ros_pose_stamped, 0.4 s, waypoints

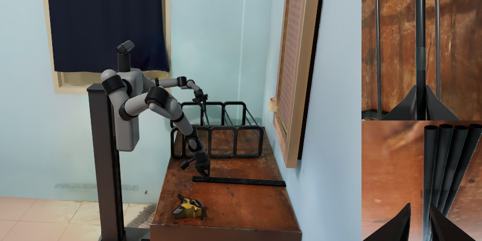R 421 -156 41, 33 0 -94, 1 100 0, 22. L 377 423 193, 37 -39 -85, -93 -13 -34, 10. Camera 456 -1689 893, -10 93 -34, 99 11 0
right_pose: {position: {x: 0.4207, y: -0.1558, z: 0.0406}, orientation: {x: 0.003, y: 0.986, z: -0.001, w: 0.167}}
right_gripper: {position: 0.0221}
left_pose: {position: {x: 0.3769, y: 0.4227, z: 0.1934}, orientation: {x: 0.697, y: -0.661, z: 0.276, w: 0.015}}
left_gripper: {position: 0.0103}

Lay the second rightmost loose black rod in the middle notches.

right_pose: {position: {x: 0.4179, y: -0.1563, z: 0.0368}, orientation: {x: 0.006, y: 0.987, z: -0.001, w: 0.163}}
right_gripper: {position: 0.0237}
left_pose: {position: {x: 0.3769, y: 0.4244, z: 0.1907}, orientation: {x: 0.699, y: -0.659, z: 0.277, w: 0.016}}
left_gripper: {position: 0.0000}
